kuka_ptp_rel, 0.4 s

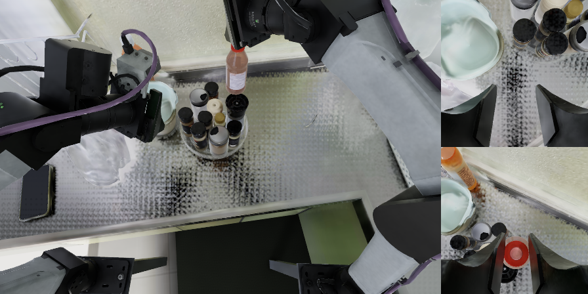R joints 29 114 121 -36 -6 -4, 482 -30 298, 72 50 -48, 58 -82 1, 29. L joints -25 77 68 -36 3 2, 323 149 195, 62 -35 -70, -48 -88 2, 49. Camera 65 -13 618, 42 1 -91, 3 -100 0

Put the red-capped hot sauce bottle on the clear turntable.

R: PTP_REL {A1 0.21, A2 -0.48, A3 -1.69, A4 1.44, A5 0.63, A6 0.04}
R: GRIP(15.2)
L: PTP_REL {A1 0.04, A2 -0.23, A3 -0.08, A4 -0.10, A5 -0.55, A6 -0.26}
L: GRIP(48.7)
